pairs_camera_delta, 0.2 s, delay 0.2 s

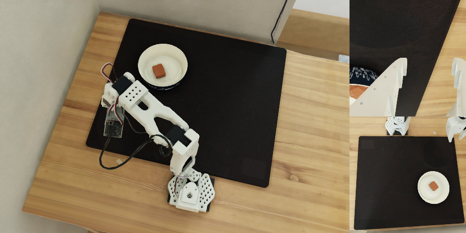R -139 -27 813, -21 21 96, -97 -13 -18, 29. Camera 853, 0 -39 -92

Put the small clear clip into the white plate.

position x=-3 y=+105 z=+11 rotation rx=-1.7 ry=-6.2 rz=-38.5 grip=-8
